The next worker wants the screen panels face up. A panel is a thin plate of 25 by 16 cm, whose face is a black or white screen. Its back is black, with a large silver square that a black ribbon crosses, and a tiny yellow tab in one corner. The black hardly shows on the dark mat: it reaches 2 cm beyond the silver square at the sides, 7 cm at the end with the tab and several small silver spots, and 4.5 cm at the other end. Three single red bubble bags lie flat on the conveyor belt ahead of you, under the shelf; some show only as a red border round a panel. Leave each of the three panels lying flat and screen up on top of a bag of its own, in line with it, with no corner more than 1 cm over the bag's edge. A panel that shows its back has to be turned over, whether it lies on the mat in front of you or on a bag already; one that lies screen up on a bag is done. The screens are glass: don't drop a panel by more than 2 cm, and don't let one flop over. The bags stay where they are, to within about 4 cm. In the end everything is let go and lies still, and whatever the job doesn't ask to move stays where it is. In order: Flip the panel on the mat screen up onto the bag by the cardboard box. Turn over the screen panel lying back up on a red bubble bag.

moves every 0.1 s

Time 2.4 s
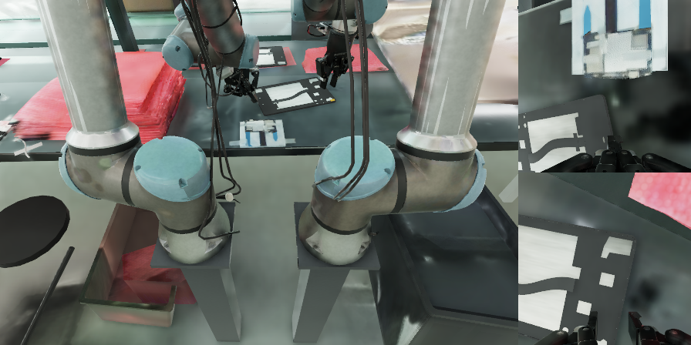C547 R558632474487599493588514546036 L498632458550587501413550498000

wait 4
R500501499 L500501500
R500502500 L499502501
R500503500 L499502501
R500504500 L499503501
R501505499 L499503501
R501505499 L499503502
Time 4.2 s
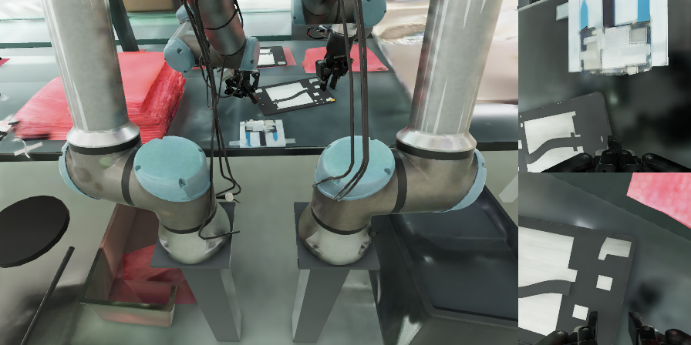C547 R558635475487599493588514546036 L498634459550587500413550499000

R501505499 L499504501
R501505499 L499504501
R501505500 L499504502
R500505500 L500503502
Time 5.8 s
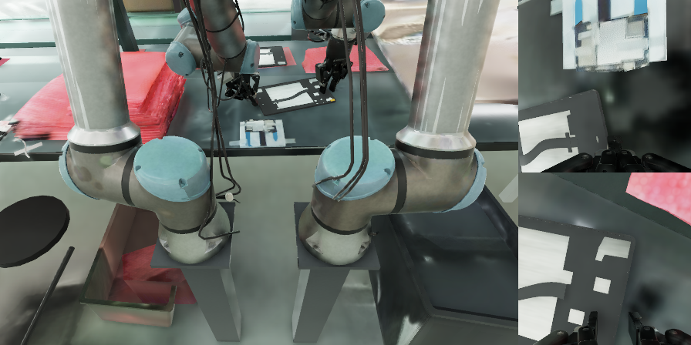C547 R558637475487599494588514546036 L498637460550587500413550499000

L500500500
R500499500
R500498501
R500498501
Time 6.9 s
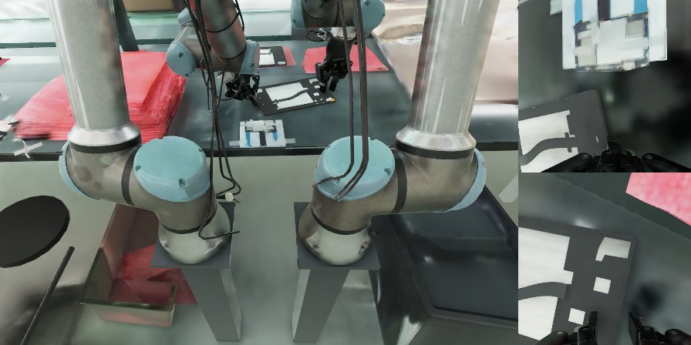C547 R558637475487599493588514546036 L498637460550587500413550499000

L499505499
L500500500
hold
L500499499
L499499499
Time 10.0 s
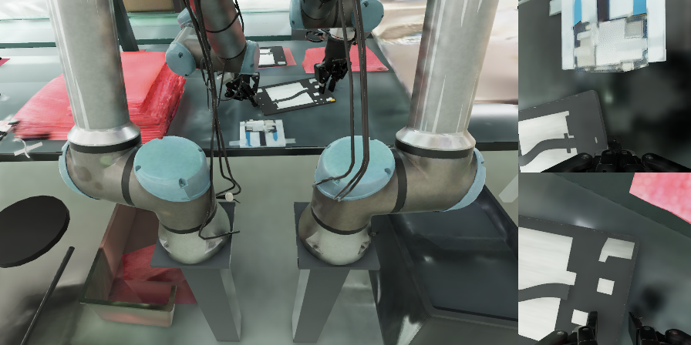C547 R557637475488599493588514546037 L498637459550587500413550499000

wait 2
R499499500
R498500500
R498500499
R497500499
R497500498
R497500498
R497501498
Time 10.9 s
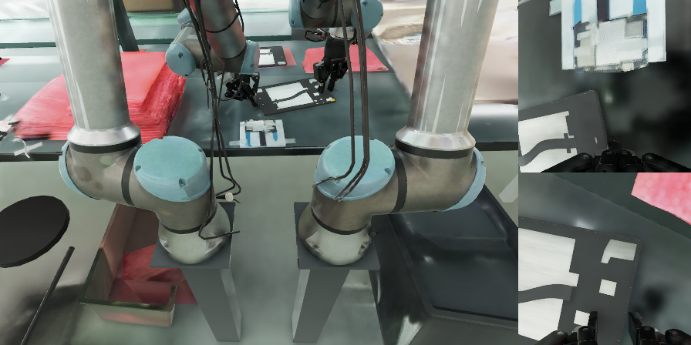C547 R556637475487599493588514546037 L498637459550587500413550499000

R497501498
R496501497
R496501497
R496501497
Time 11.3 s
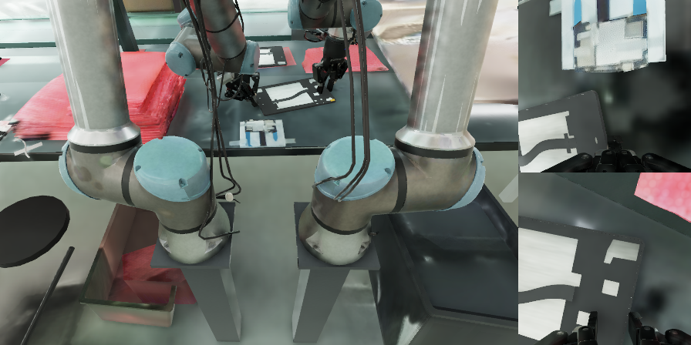C547 R555637475487599493588514546037 L498637459550587500413550499000

R496501497
R496501497
R496501497
R496501497
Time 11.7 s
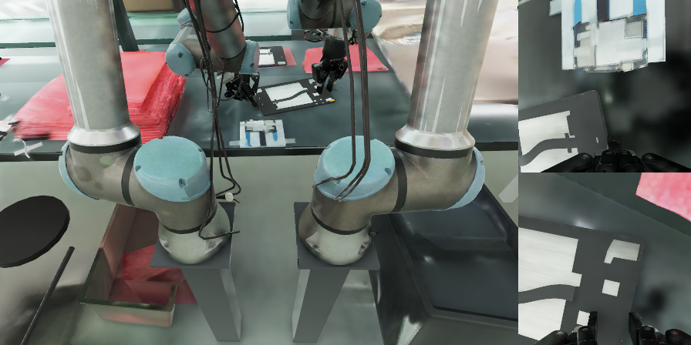C547 R555637474488599494588514546037 L498637459550587500413550499000

R497501498
R497501498
R497501498
R497501498
R497501498
R497501498
R497501498
R499501499
R501501500
R503500500
R504500501
R504501501
R505502501
R505503501
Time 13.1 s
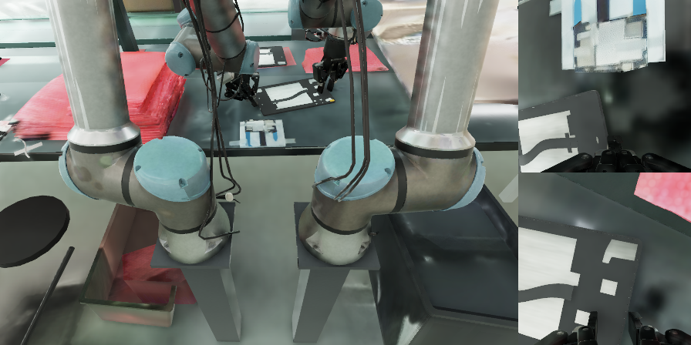C547 R556637474487599493588514546037 L498637459550587500413550499000

R505503501
R503503500
R501502500
R499502499
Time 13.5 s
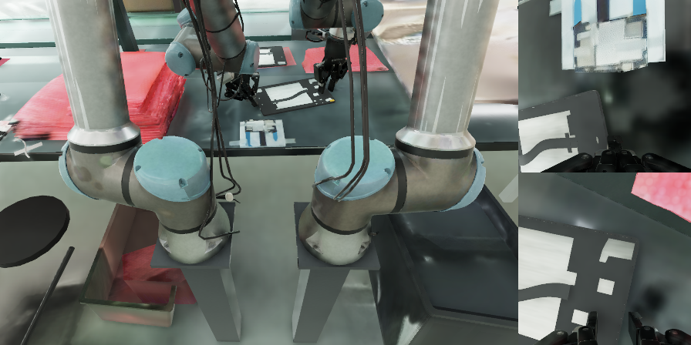C547 R556637475487599493588514546037 L498637459550587500413550499000

R498502499
R497502499
R496502498
R496502497
R496502497
R496501497
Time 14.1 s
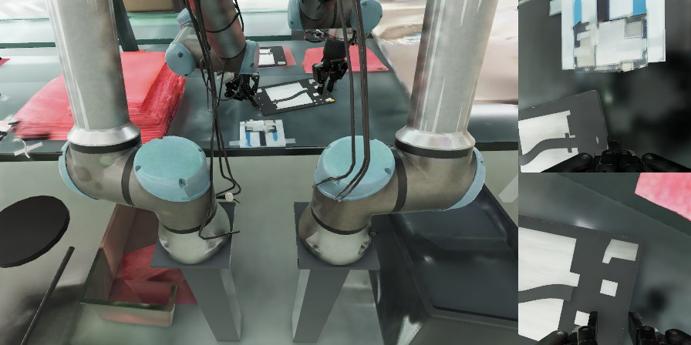C547 R556637474487599493588514546037 L498637459550587500413550499000

R496501498
R496501498
R497501498
R497501498
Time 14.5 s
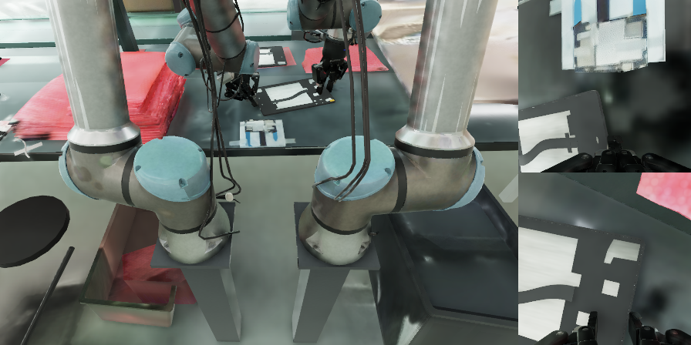C547 R555637474488599493588514546037 L498637459550587500413550499000

R497501498
R497501498
R497501498
R497501498
R497501499
R497501499
R497501499
R497501499
R498501499
R498498499498500505500
R498496499495500510500
R498494499496500517500
R498493499497499522500
R499493499501498525500
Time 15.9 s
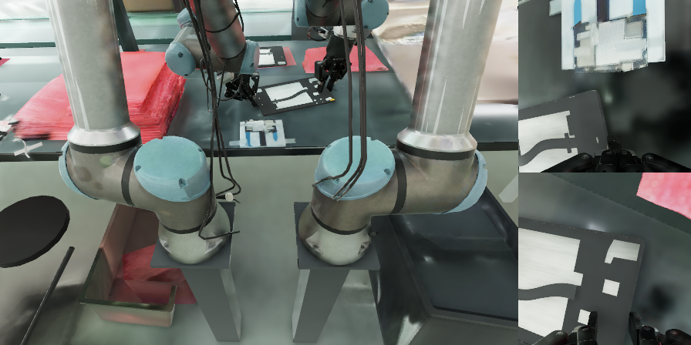C547 R555636474477597491586525545037 L498637459550587500413550499000

R499494499504498527500
R499494498508497528500
R499495498511497528500
R499496498515497526500
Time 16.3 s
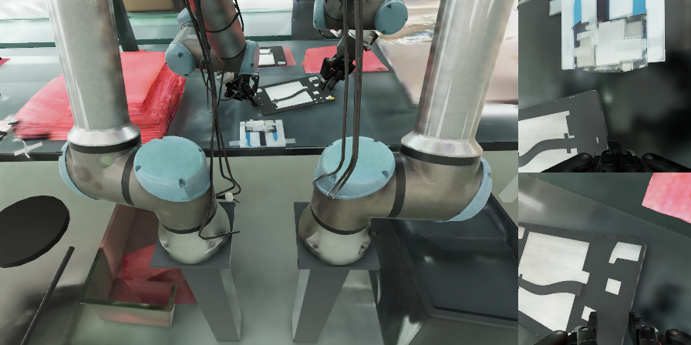C547 R555634474456590496577540549037 L498637459550587500413550499000

R500497497518498525500
R499498497521500523500
R499498497522501522500
R498498498524503519500
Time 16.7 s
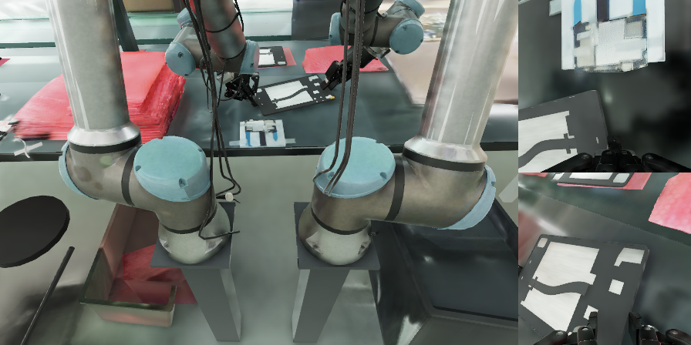C547 R555633474439579510569546557037 L498637459550587500413550499000

R498499498525505517500
R497498499522509515500
R497498499519512513500
R496497501510518510500
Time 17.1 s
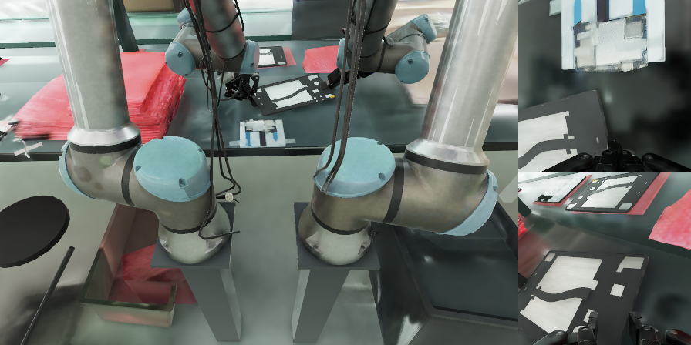C547 R555633474431567528567543561037 L498637459550587500413550499000

R496497502503522509500
R496497502495523508500
R496496502488523507500
R497496502483521509500
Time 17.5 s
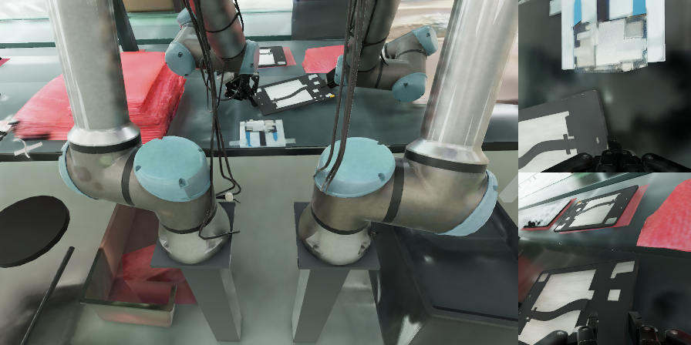C547 R555632475434563540574548547037 L498637459550587500413550499000

R497496502480519511500
R497495502480516512500
R498495502481513512500
R498495502483510512500
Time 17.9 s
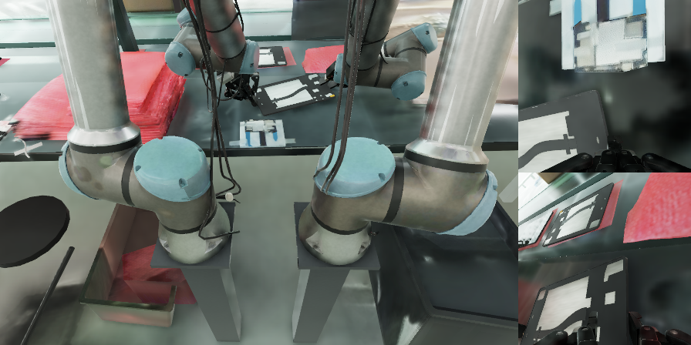C547 R555631476434564540575561527037 L498637459550587500413550499000

R498495501488506510500
R498495500492504507500
R498495499495502505500
R498496499497500504500
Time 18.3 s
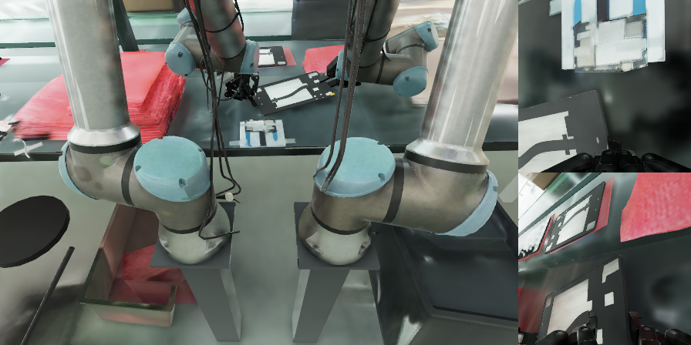C547 R554630476431562537571568519037 L498637459550587500413550499000

R499495499498500503500
R499495499499499503500
R499495499
R499495500499499502500
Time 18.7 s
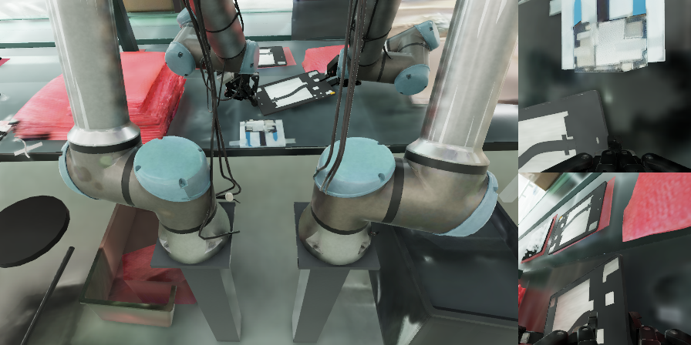C547 R554629476429561536569570518037 L498637459550587500413550499000

R499496500499499502500
R499496500499499503500
R499496500 L500500500
R499496499
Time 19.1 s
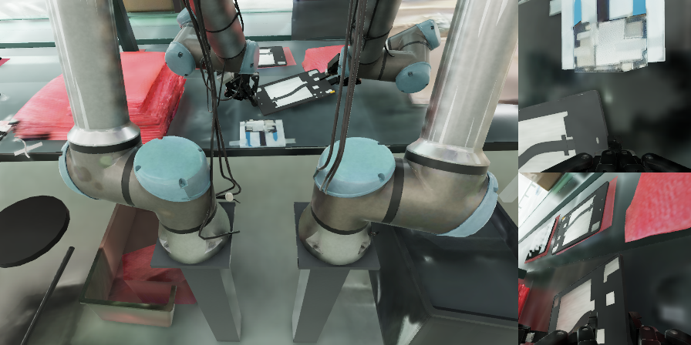C547 R554628476428560535568571518037 L498637459550587500413550499000

R500497499
R500498499
hold
hold
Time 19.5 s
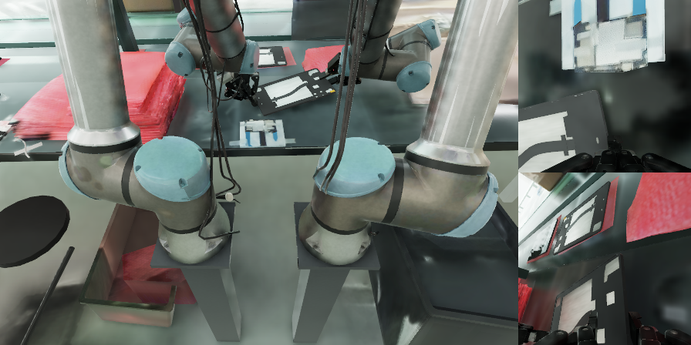C547 R554627476427559535567572518037 L498637459550587500413550499000

hold
R499494500500500502500
R498488499499500504500
R496483499499500505500 L499500500
R494480498498500506500
R492478498498499506500
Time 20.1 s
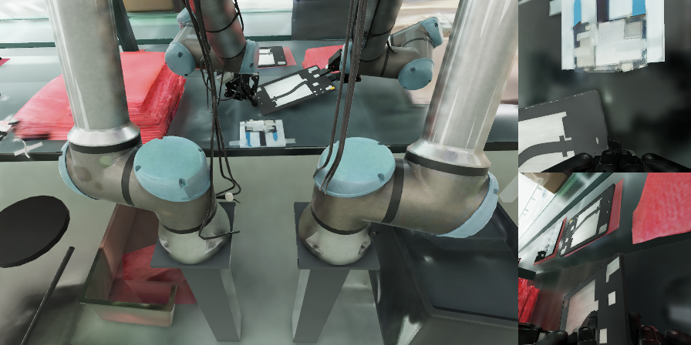C547 R553623476425557535565574518037 L498637459550587500413550499000

R491478498497499506500 L499500500
R492481498498499505500
R490482497498499504500 L499500500
R488482497498499504500
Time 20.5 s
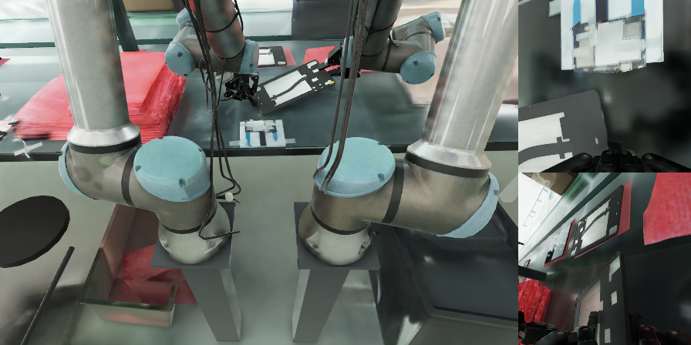C547 R551619475422554533561577517037 L498637459550587500413550499000

R486482496498499504500 L499500500
R486484496498499504500
R485485495497498503500 L499500500
R484485495497498503500 L499500499
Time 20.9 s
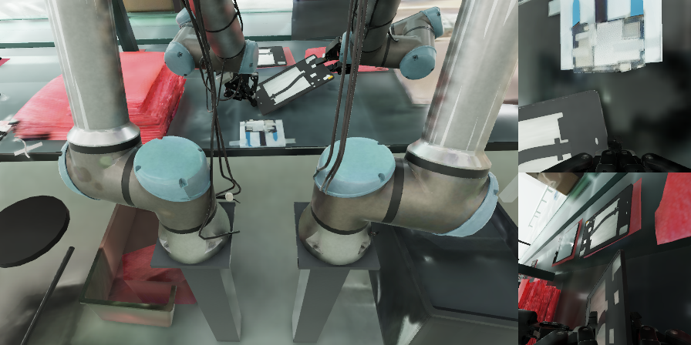C547 R548614474421552531558579517037 L497637459550587500413550499000

R482485494497498503500
R484487495498499503500
R483487494498499503500 L499501499
R483488494498498503500 L499501499
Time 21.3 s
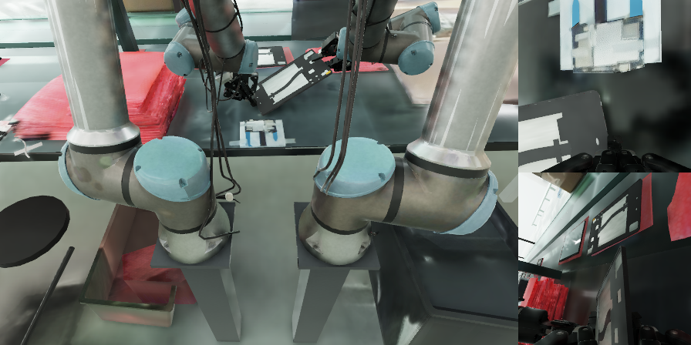C547 R544611473419551530557581516037 L497637459550587500413550499000

R482487494498498502500 L499500499
R482487494497498502500 L499500500
R482486494497498502500
R486489495498498501500
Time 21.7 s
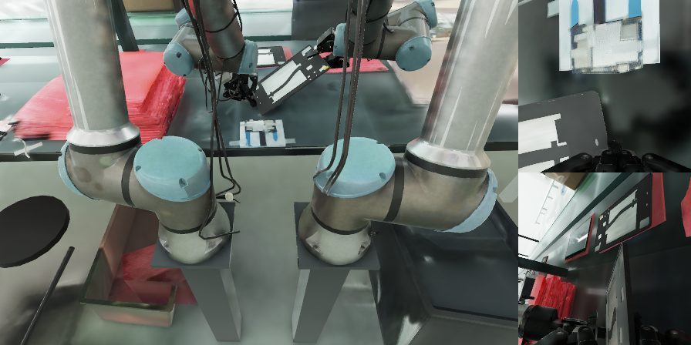C547 R540607472418550527555582516037 L497637459550587500413550499000

R491494497498499501490
R496499498499499501490
R499503499499500500480 L498498500
R501505500500500500480 L496496499
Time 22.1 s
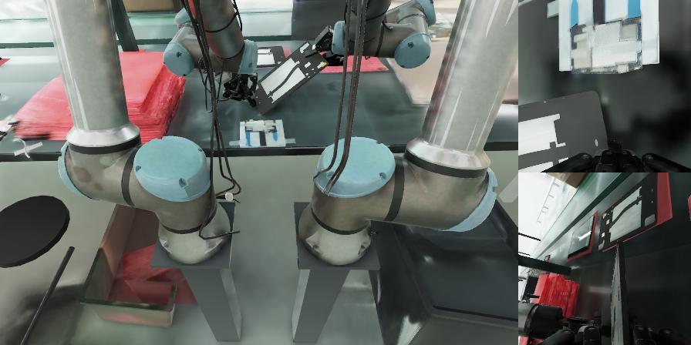C547 R538606472417549526554583515027 L497637459550587500413550499000

R502506500500500500478 L493493498
R503507500500500500480 L491491498
R502506500500500500488 L492492498
R502505500500500500485 L491492497
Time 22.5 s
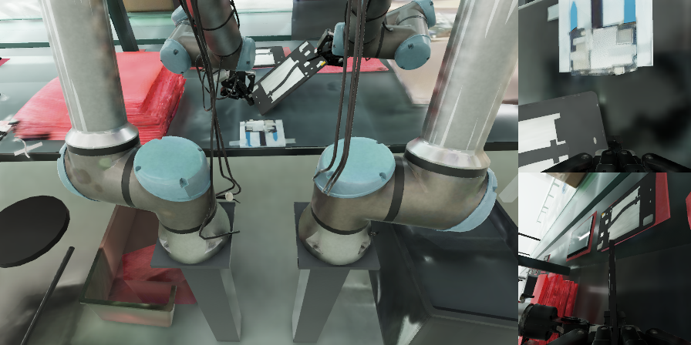C547 R539607472417549526554583515007 L495635459550587500413550499000

R501504500500500500494 L491492497
R500503500499500500494 L491492497
R500502500499500500494 L493494497
R500499500 L494495498
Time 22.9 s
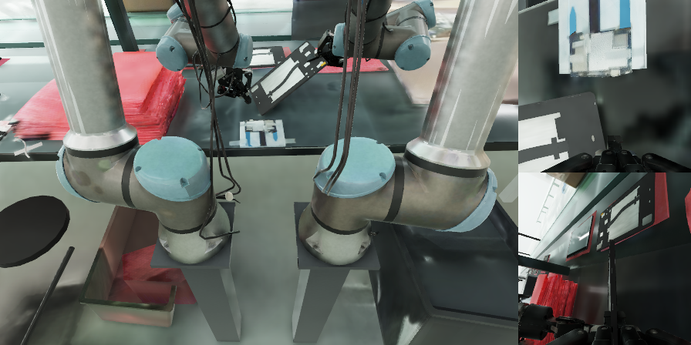C547 R539607472417549526554583515007 L493633458550587500413550499000

R500497500 L495496498
R500495500 L495496498
R500493500 L495496498
R500492501 L495496498
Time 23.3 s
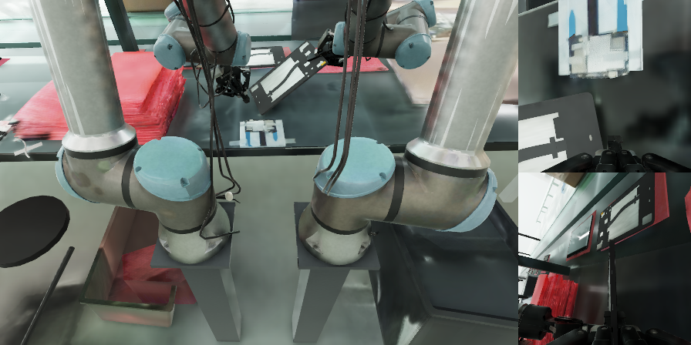C547 R539607472417549526554583514007 L491632458550587500413550499000

R500492501 L496497498
R500492501 L497497499
R500492500 L498498499
R500493500
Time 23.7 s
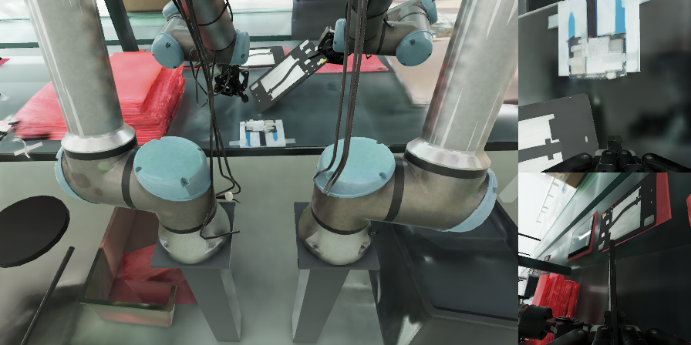C547 R539605472417549526554583514007 L491632458550587500413550499000

R500493500
R500494500
R500494500 L500499500
R500495500 L499499500
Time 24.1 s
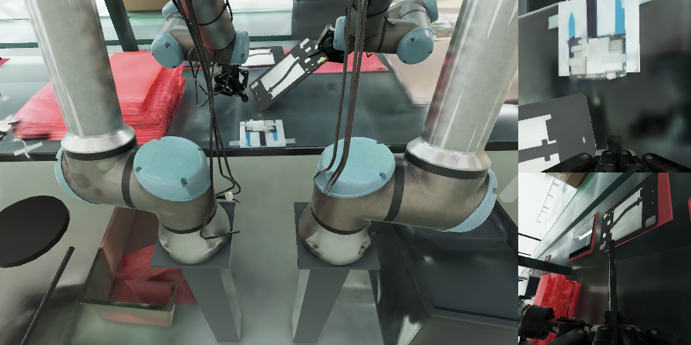C547 R539604472417549526554583514007 L490631457550587500413550499000

R500495500
R500495500
R500495501 L499499500
R500494501
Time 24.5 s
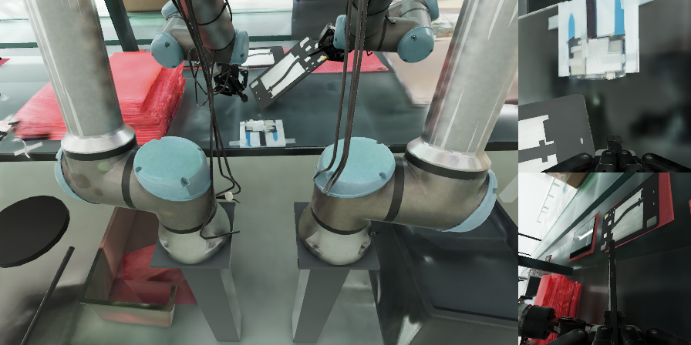C547 R539603472417549526554583514007 L490631457550587500413550499000

R500494501
R500494500
R500495500 L500499500
R500497500
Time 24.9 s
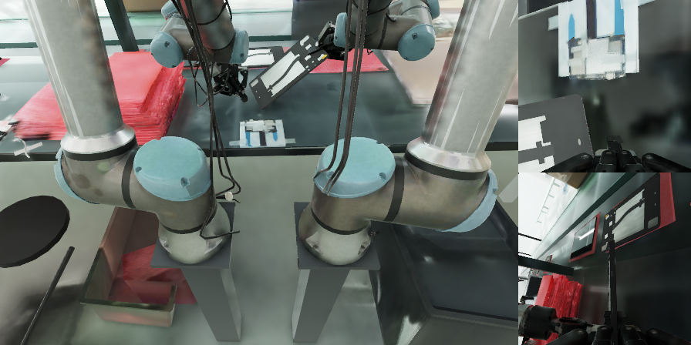C547 R539602472417549526554583514007 L490631457550587500413550499000

R500498500
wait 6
R500489501502500496494 L497496508
R500478501504501491494 L495492515500499499500
R502458504508502480494 L488486534500499498500
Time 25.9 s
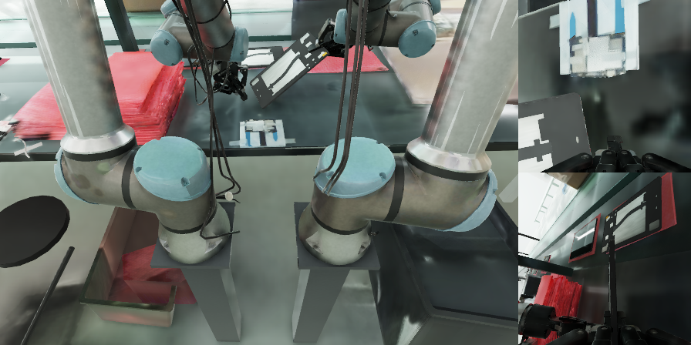C547 R539600472418551526555582515007 L490630458550587500413550499000

R504441507511504470494 L483481549500498497500
R509435513514505461494 L478482562500498497500
R514433518517507455494 L475483569500498497500
R520442525519508451494 L474487572500498497500
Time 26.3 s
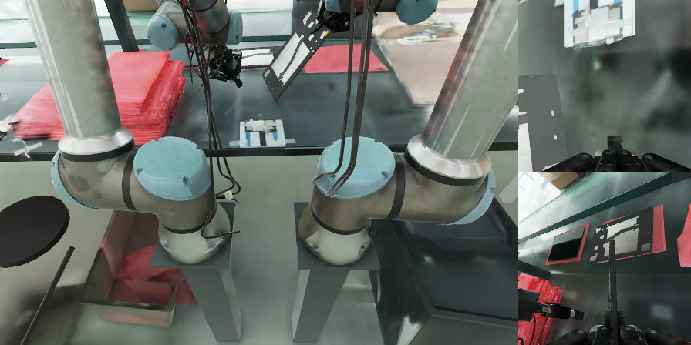C547 R541585475438570536578558521007 L485625473552585501415552498000

R525450530520508450494 L474491572500498497500
R530463538520509449494 L475495571500498497500
R533472543520508448494 L475497570499498497500
R535483550519508447494 L475499570499498497500
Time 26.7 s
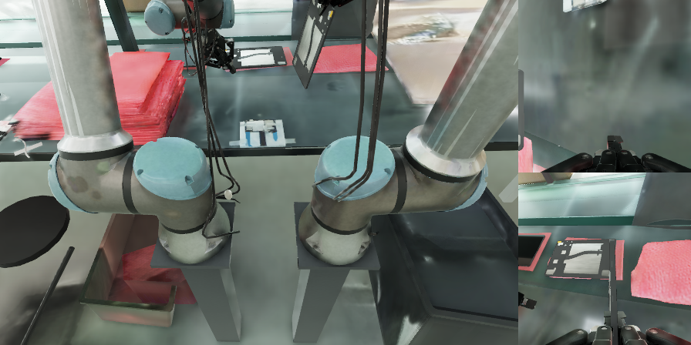C547 R547577483475582551596517521007 L479623490554584502416554496000

R536492554518508447494 L475501569500499497500
R535503560514509446494 L475502569500499496500
R533512563511510446494 L475504569500499496500
R530524569507511447494 L474506568500498496500
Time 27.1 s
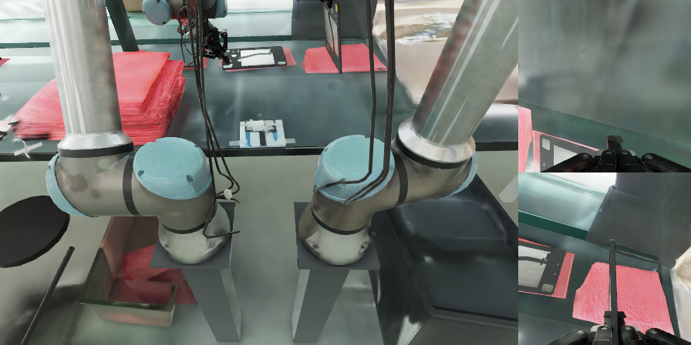C547 R556577497516578561595470513007 L474623507557582503418557495000

R526533573503513448494 L474508567500498495500
R522542576499514452494 L475511563501498496500
R519549577496515457494 L476514559501498496500
R516549571495515465494 L480516549501499496500
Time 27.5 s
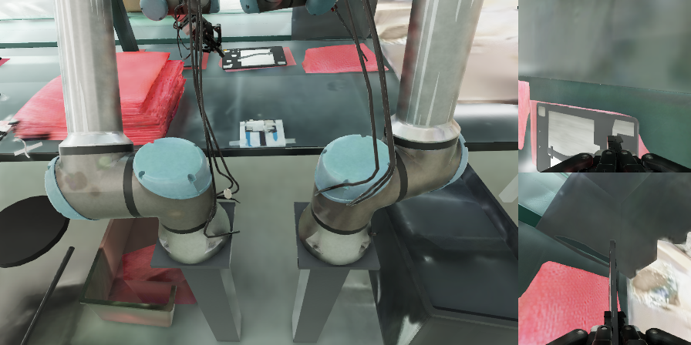C547 R563586515552564557576435503007 L468625522559580504420560494000

R514549564495514472494 L483516541500499497500
R511541550496511480494 L487515530
R509533539496508486494 L491512522
R506523525497505491494 L494509514
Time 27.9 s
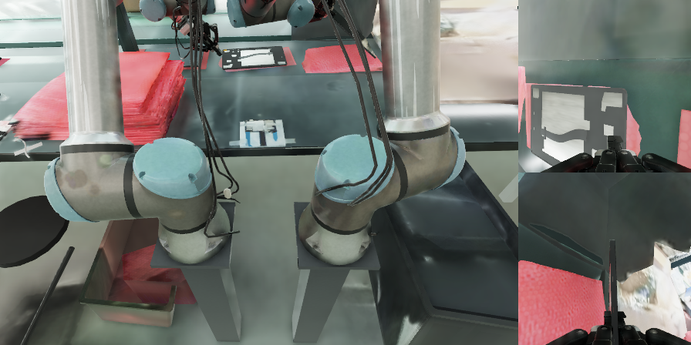C547 R566596529568554549563422499007 L465628531561579505421561494000

R504514515498503495494 L497506508
R503509507499502497494 L498504504
R502505503 L499503502
R502503501 L499503500
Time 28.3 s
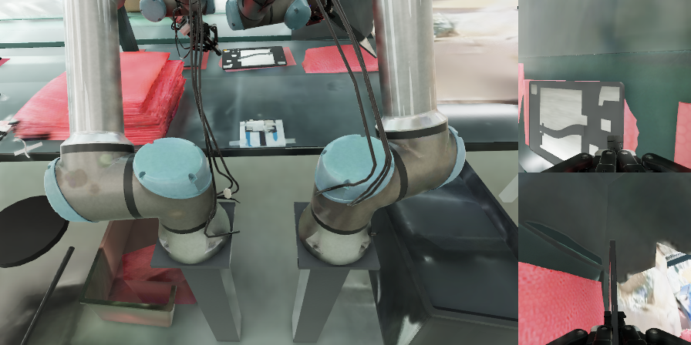C547 R566598531571553547560420499007 L464629532561579505421561494000

R502502500 L499503500
R501502500 L499502500
hold
hold
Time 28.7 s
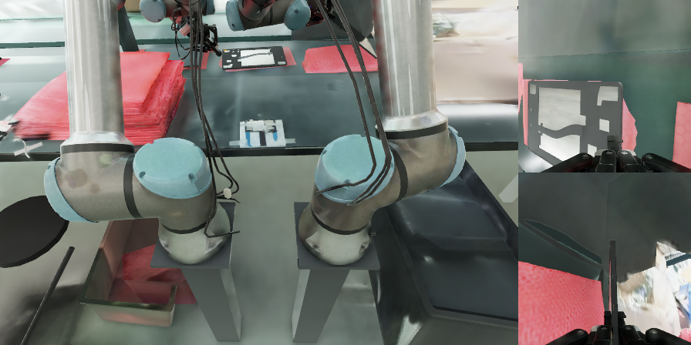C547 R567599531571552547560420499007 L464629532561579504421561494000

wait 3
R499506500
R498513499499500501494
R498519499
R498524499
